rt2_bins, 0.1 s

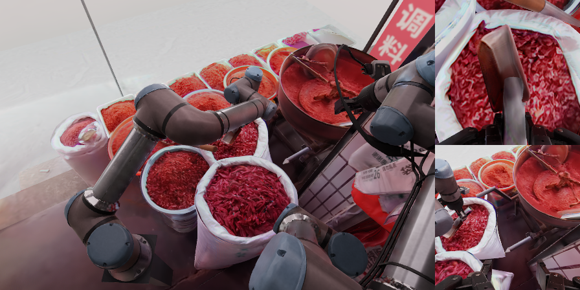R 396 -361 720, 43 6 -90, 6 -100 -4, 58. L 663 -72 301, -10 9 -99, 74 68 -1, 31. Camera -133 48 1297, 55 0 -84, 3 -100 3

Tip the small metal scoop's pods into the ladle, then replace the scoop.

0 128 128 128 128 128 128 86 128 128 121 128 128 127 254
